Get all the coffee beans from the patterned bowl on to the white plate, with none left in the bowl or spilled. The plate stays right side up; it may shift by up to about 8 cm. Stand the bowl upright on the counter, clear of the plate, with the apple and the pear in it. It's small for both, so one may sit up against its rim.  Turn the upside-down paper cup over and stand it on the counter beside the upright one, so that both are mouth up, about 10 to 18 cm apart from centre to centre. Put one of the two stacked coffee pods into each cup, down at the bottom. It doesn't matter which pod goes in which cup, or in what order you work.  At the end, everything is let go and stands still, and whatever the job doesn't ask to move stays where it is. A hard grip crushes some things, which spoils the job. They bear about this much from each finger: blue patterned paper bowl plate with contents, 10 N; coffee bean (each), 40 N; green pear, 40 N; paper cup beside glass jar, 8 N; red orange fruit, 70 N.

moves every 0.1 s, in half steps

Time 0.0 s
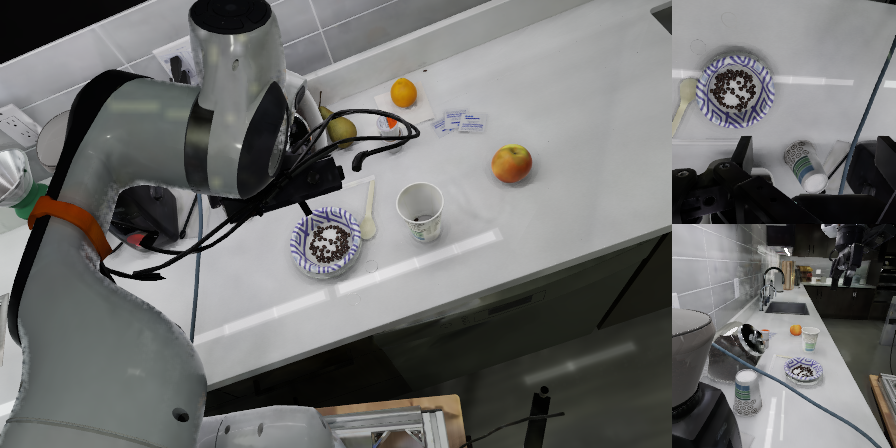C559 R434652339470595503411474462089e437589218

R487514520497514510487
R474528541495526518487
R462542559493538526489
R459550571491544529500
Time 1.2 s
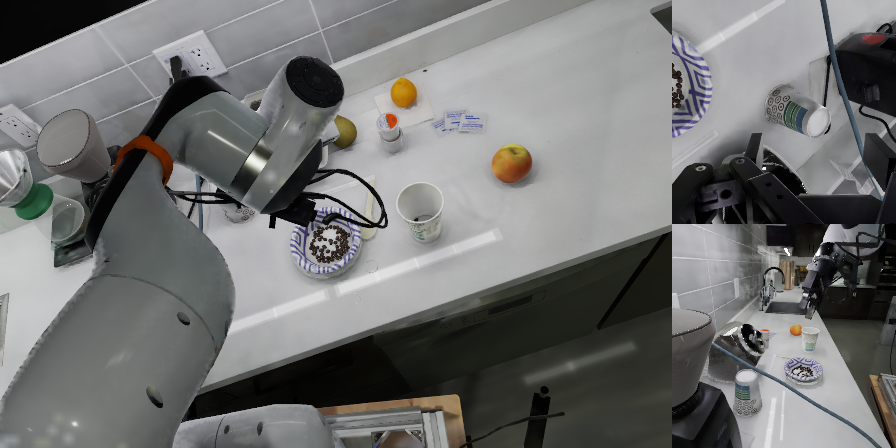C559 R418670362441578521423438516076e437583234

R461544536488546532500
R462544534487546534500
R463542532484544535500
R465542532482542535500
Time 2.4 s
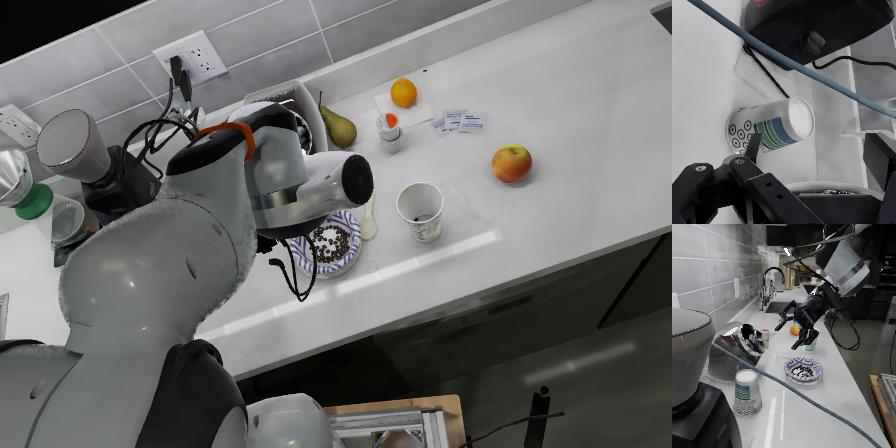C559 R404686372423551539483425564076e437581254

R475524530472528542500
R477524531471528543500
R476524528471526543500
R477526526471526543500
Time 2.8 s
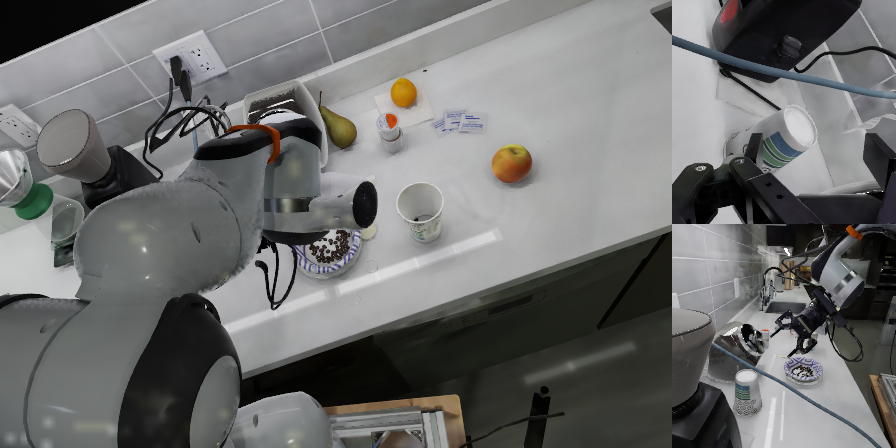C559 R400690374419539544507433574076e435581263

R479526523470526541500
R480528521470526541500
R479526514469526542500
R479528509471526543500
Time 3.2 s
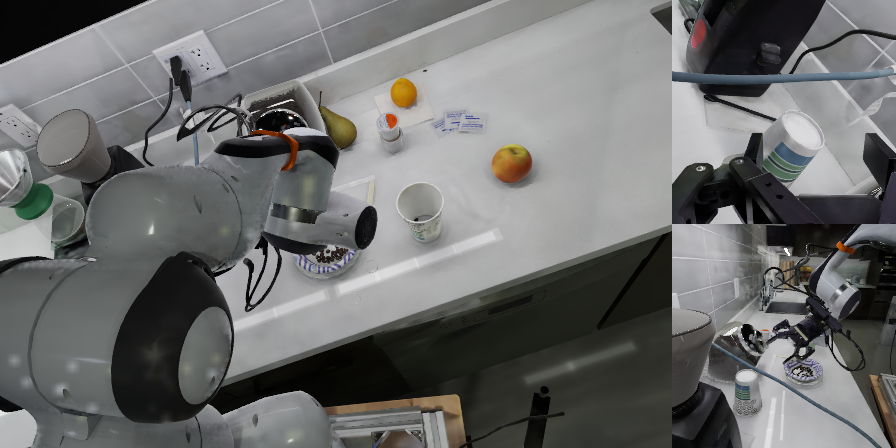C559 R397694377418529549529447580076e432582272

R479528505471528543500
R480528503471528543500
R478528502471528543500
R478526502471526543500
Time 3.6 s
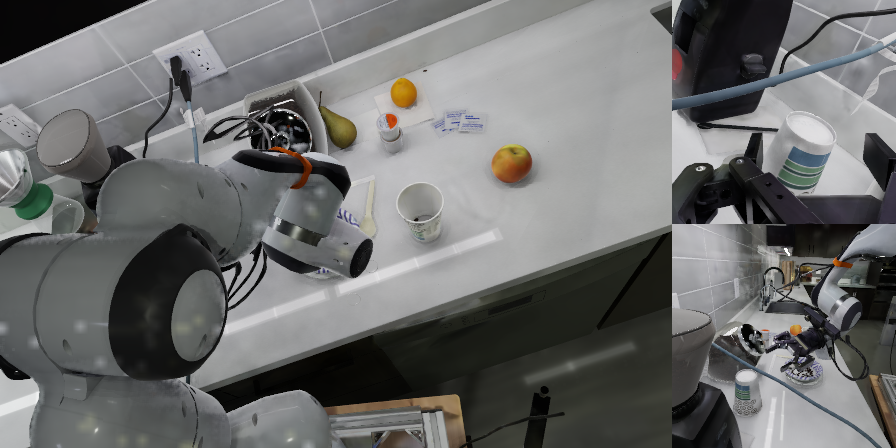C559 R393699378421518559552469580076e428584280

R477528501471526543500
R477528501471526543500
R473524508475520534500
R472516515483514525500
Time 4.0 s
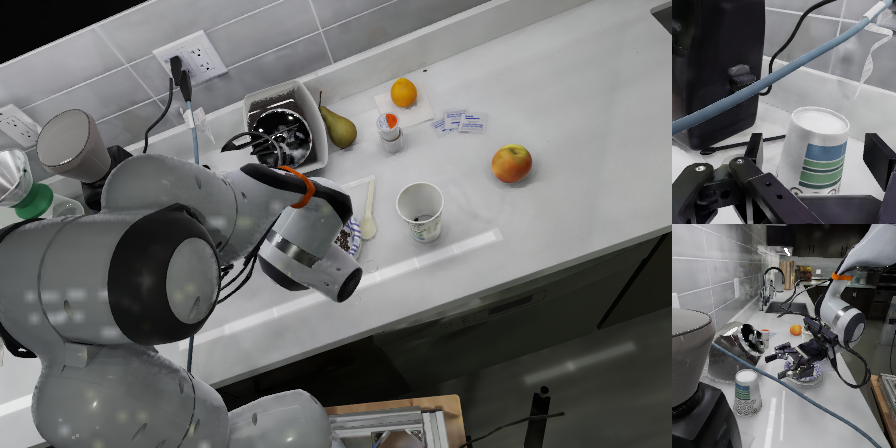C559 R390704378426512566565489575076e425587286

R471508521488510519500
R475504523491506513500
R479502523493504510500
R481502524494504511500
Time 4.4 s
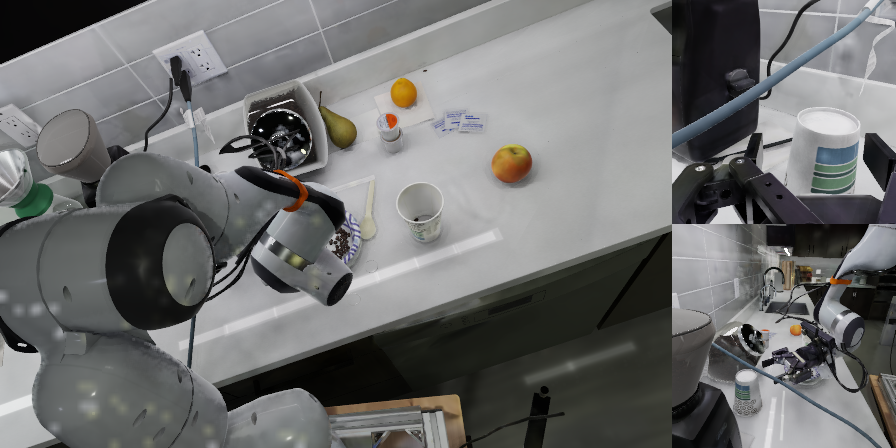C559 R387705379427510568567495574076e423588288

R483502525495504509500
R481504524494504508500
R484504523494504508500
R488502519495502506500
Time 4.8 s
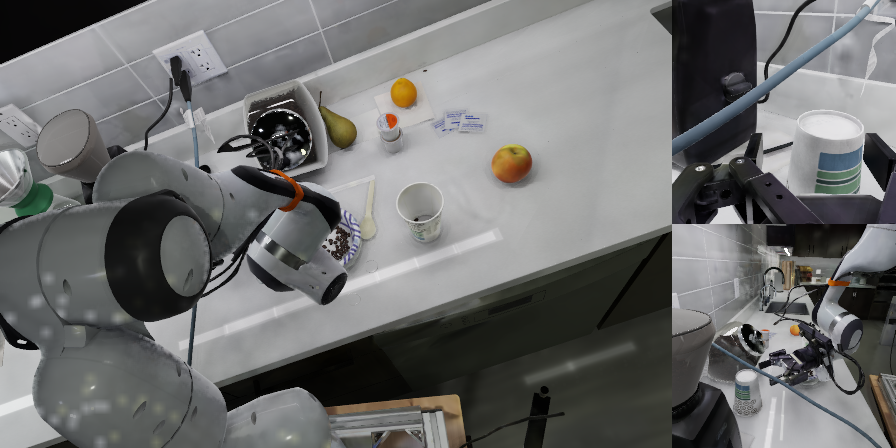C559 R385705381428509568569497573076e421589289

R492500516495502504500
R495500513497502505500
R496498512497502505500
R494498511497502505500
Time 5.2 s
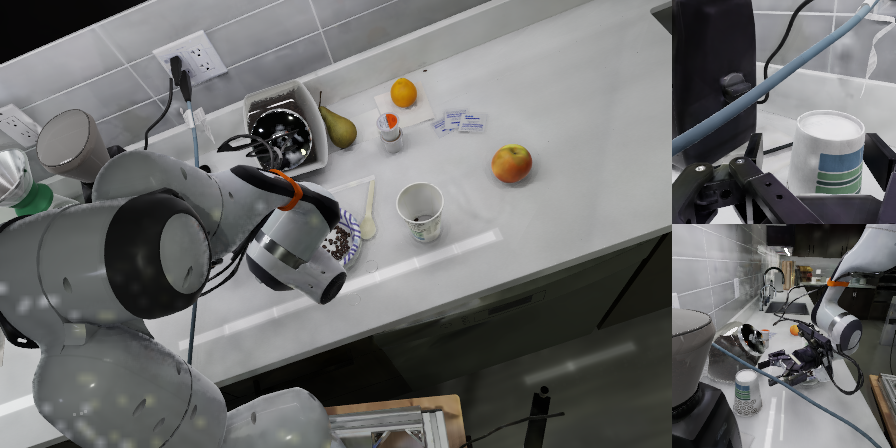C559 R384705382428509569569498573076e421589290

R494498511495502504500
R495498509
R496500507
R500502504
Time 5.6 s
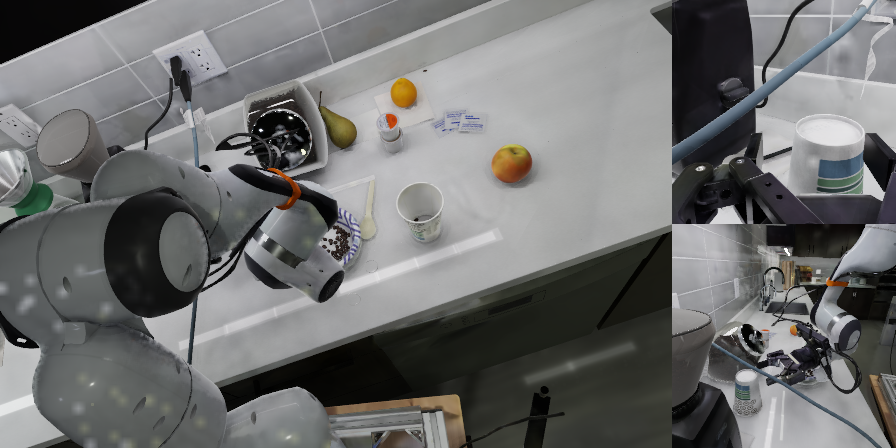C559 R384705383428508569569500572076e421589290

hold
hold
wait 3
R514496490501510498500
R525492482501518498500
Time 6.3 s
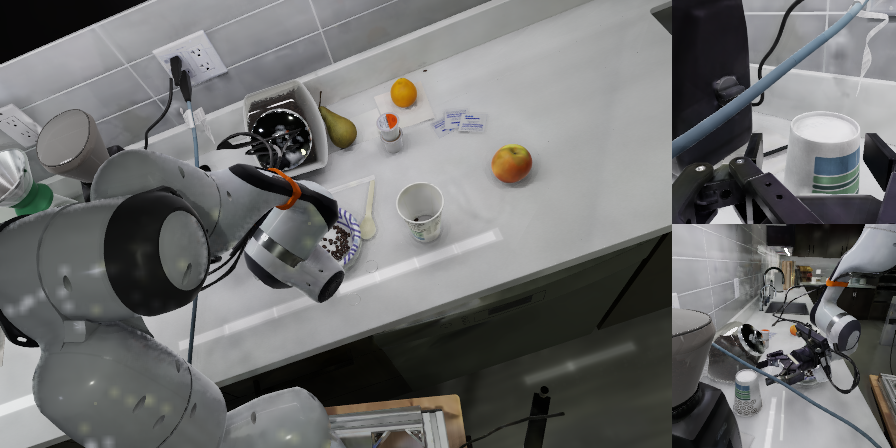C559 R385706384430509571571501570076e421589290

R531488471501524498500
R528482463503522499500
R519476463505516498500
R510478476505512498500
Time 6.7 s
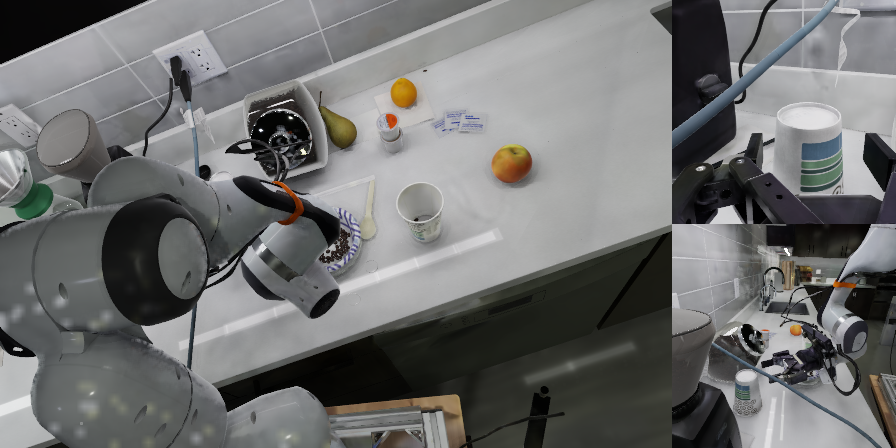C559 R388706382437510577577502564076e421588288

R501480489506510497500
R495484497505510496500
R493488501505510496500
R492490503505510496500
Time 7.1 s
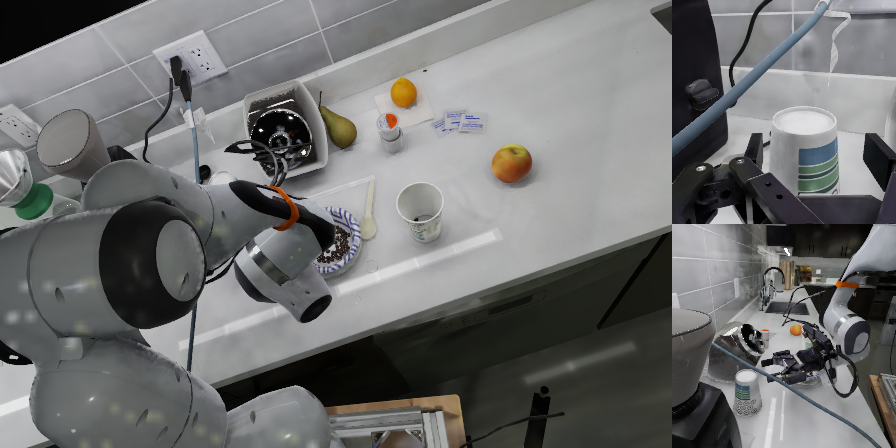C559 R388705383441509580581503559076e421587287

R494490503505508496500
R497490501505506496500
R501490498505504496500
R502490496505502494500
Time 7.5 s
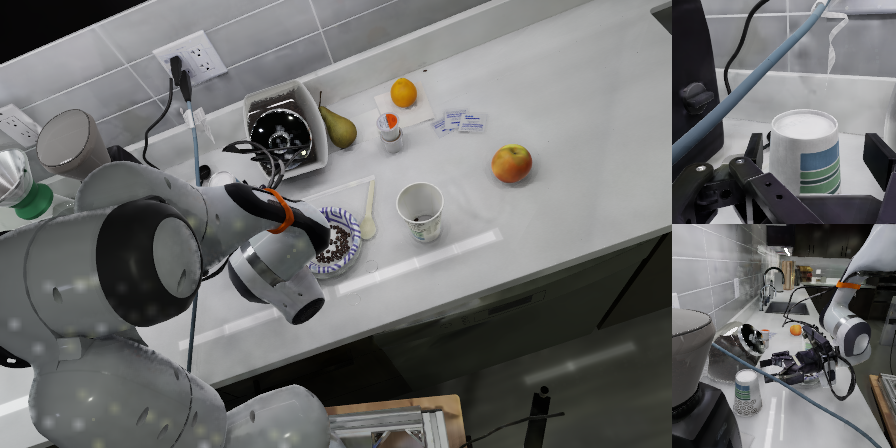C559 R387705384444509582583503556076e420587286

R503490495505500494500
R503492495505500494500
R503492495505500496500
R503492495
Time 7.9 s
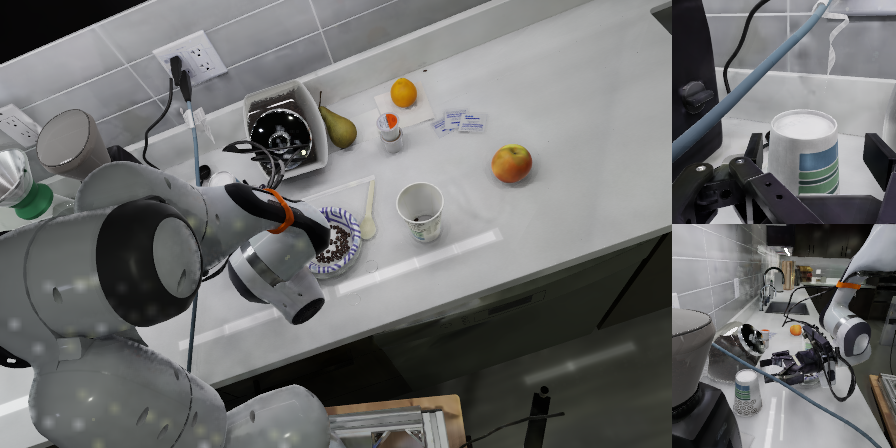C559 R387705384444509582583501556076e420587286

R503492495
R503492495
R504494493
R504496493
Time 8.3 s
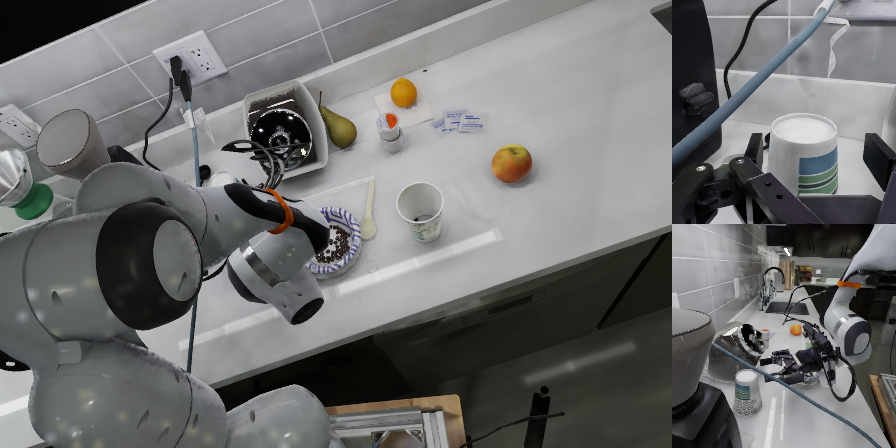C559 R387704384444509582583500556076e420587286

R503498495
R504500497
hold
hold
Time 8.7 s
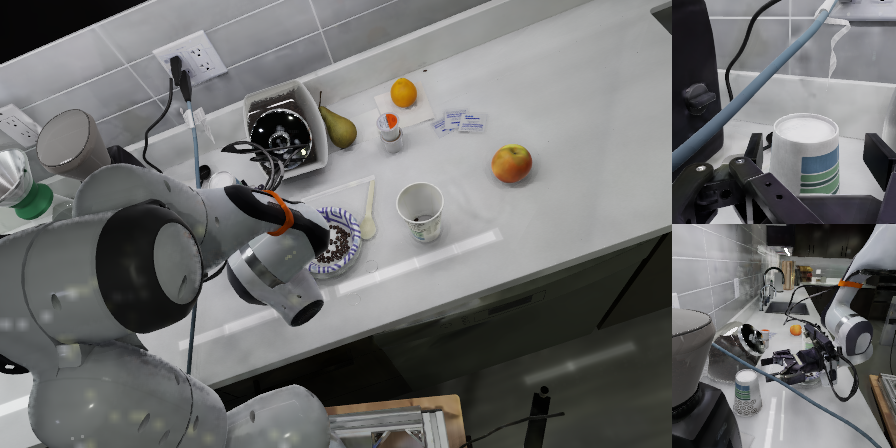C559 R387704383444509582583500556076e421587285

hold
hold
hold
hold
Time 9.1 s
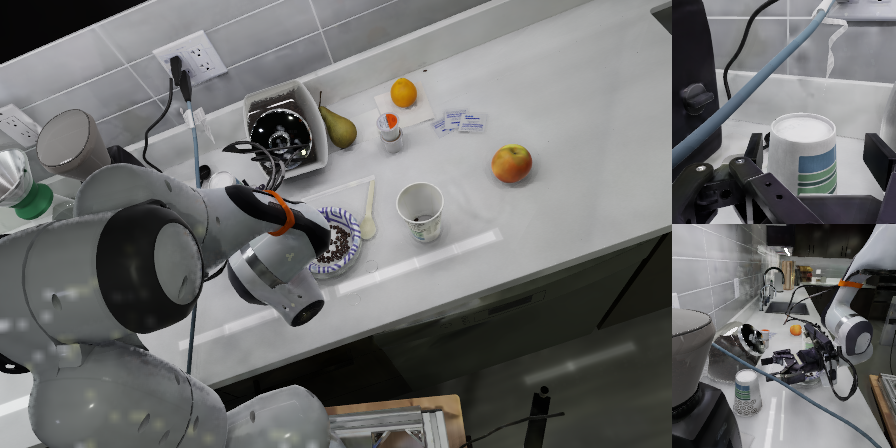C559 R388704383444509583583500556076e421587285

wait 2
R487502516
R477504531
R468506544
R460512556
R456520563
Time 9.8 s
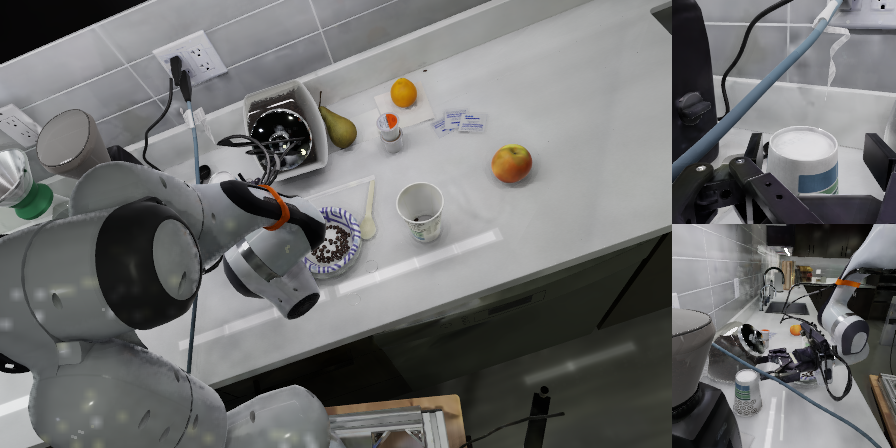C559 R385702387444507583583499556076e420587286

R453526564
R461528549496500500492
R470526536496500500492
R479524523495500502493
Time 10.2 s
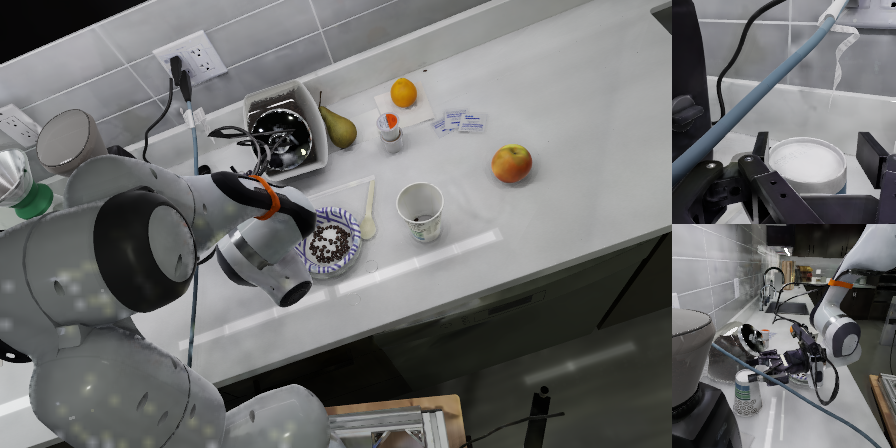C559 R382703392444507582583498556067e417589289

R485520517495500502500
R486518513495500502500
R486516513495500502500
R487514511
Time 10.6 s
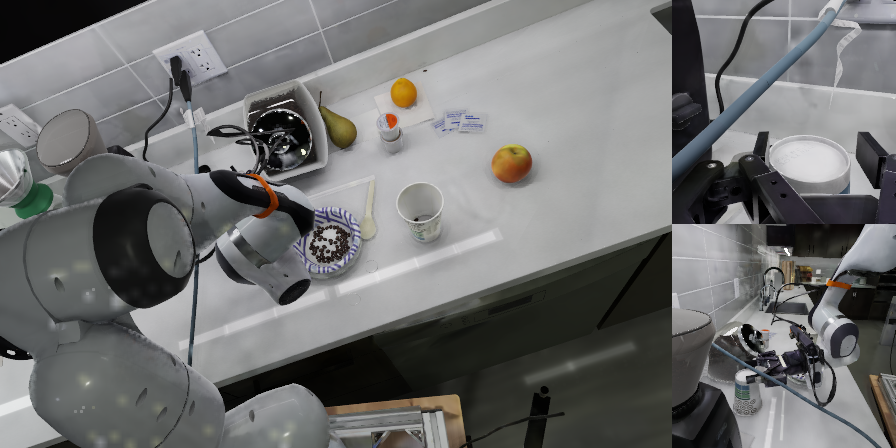C559 R381704394444508582583499556067e416589290

R489512508
R495508504
R499504502
hold
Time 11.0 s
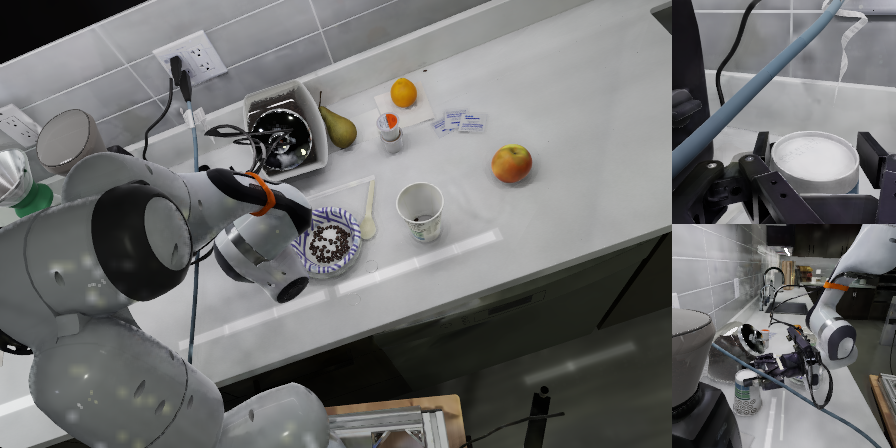C559 R380706395444509582582500557067e415591292

R503496499
R503506499
R503516499
R503528499
R501534498
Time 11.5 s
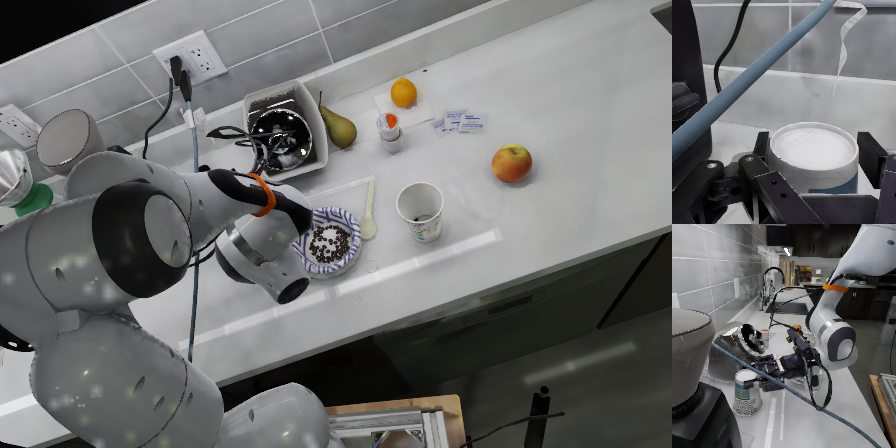C559 R380708394444510582583500556067e414591293

R500536500
R499536502
R499524502
R502520501e504514522
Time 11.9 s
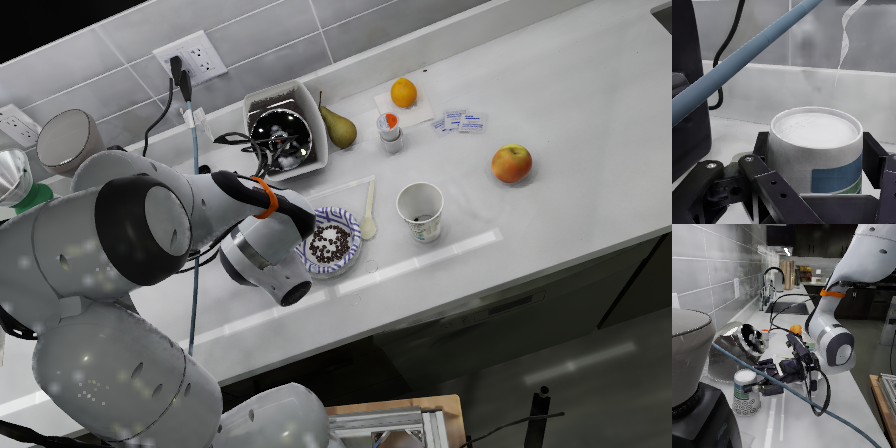C559 R380711395444509582583501556067e413594296

R504520497e506510519
R505520496
R505504494
R505488494
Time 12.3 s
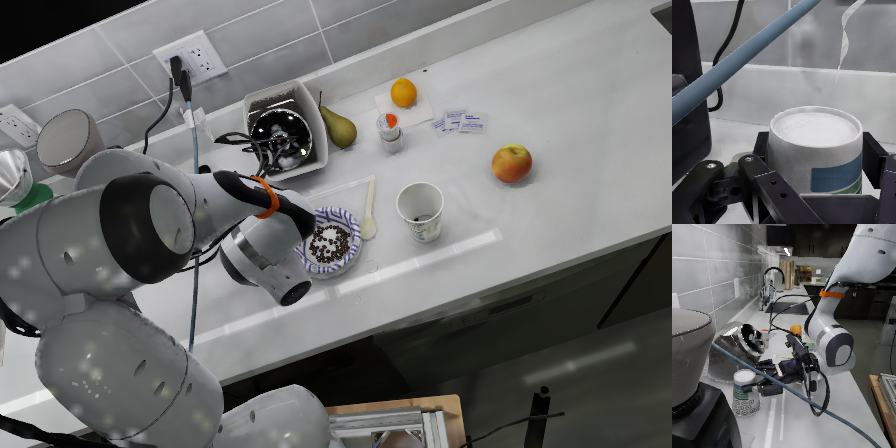C559 R379711395444508582583502556067e413594297

R506472492
R507458490
R525450466
R538444441
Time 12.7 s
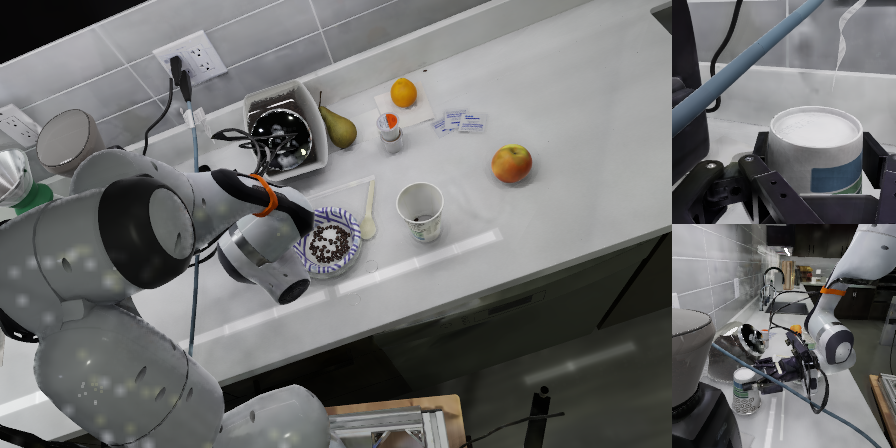C559 R380709395444510583583501556067e414592294

R540450435
R548448421
R546446420
R542446420
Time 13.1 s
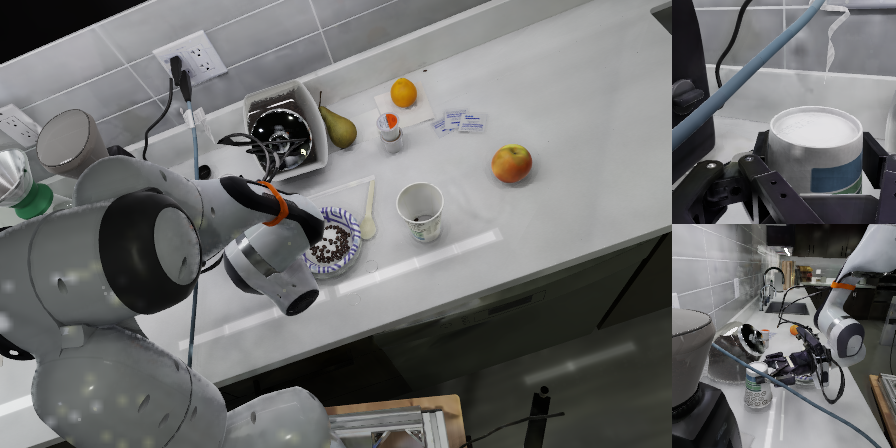C559 R386706387445511583583502555067e419588288

R531452437
R530432434
R532412431505498498500
R526418441505498498500
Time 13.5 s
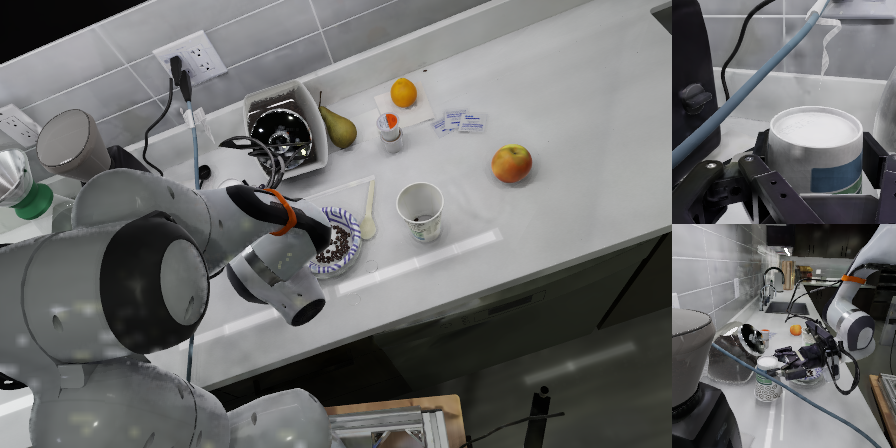C559 R391701382445512583583501555067e424584280

R518430453506498501500
R509450462505498503500
R503468468505496503500
R502480474
